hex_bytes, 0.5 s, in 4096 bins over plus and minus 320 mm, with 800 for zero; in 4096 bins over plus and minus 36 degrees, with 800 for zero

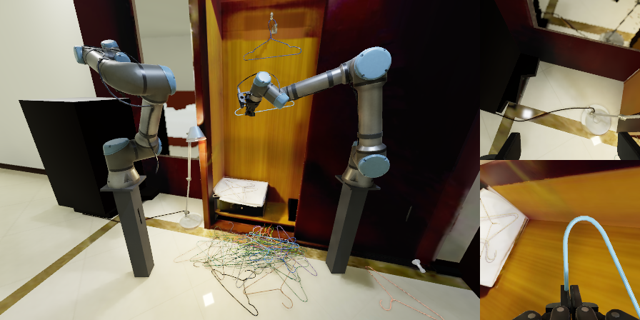R 45 150 1219, -22 61 76, -23 -79 56, 4. L -701 67 1307, -2 87 49, 100 0 3, 88. Camera 1149, 0 35 94, 100 -1 0

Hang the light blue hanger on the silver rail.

78DB806D54EE6A58D2FEE800800800800800800000
